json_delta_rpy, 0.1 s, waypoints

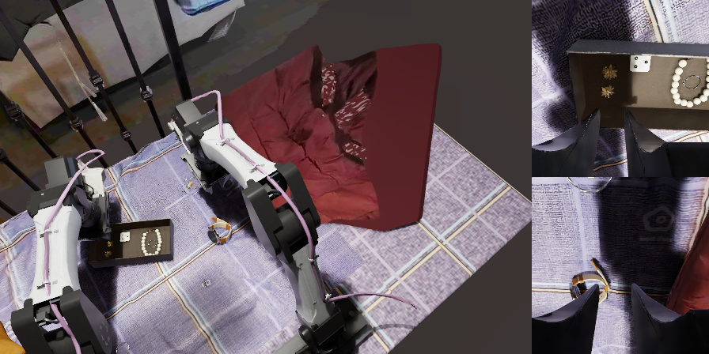R 428 -220 111, 25 0 -97, -1 -100 0, 30. L 488 62 88, 29 -12 -95, -48 -88 -3, 23. Camera -37 -30 958, 41 -31 -86, -60 -80 0

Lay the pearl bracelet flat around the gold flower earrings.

{"right": {"position": {"x": 0.0, "y": 0.0, "z": 2.0}, "rotation": {"roll": 0.0, "pitch": -0.2, "yaw": 0.5}, "grip": 0.34}, "left": {"position": {"x": -42.1, "y": -55.9, "z": 30.0}, "rotation": {"roll": -1.3, "pitch": -2.6, "yaw": -4.1}, "grip": 0.25}}
